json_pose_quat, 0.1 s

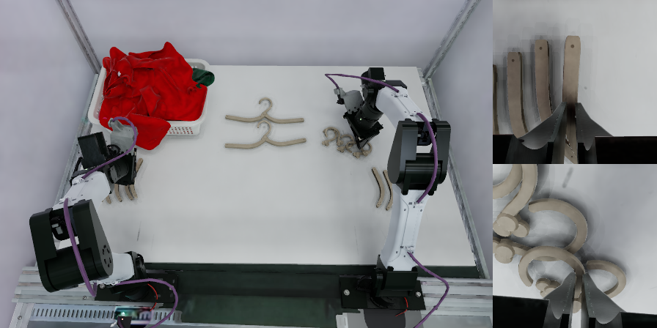R 440 -307 16, 14 8 -99, 49 -87 0, 8. L 311 366 47, 66 -11 -74, -18 -98 -1, 11. Camera -156 15 947, 48 2 -87, 3 -100 -1
{"right": {"position": [0.440, -0.307, 0.016], "rotation": [0.021, -0.964, -0.252, -0.080], "gripper": 0.008}, "left": {"position": [0.311, 0.366, 0.047], "rotation": [0.025, 0.930, -0.085, 0.358], "gripper": 0.011}}

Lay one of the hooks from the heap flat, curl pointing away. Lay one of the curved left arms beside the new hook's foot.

{"right": {"position": [0.435, -0.304, 0.060], "rotation": [0.022, -0.967, -0.240, -0.077], "gripper": 0.000}, "left": {"position": [0.303, 0.360, 0.073], "rotation": [0.008, 0.935, -0.027, 0.353], "gripper": 0.000}}
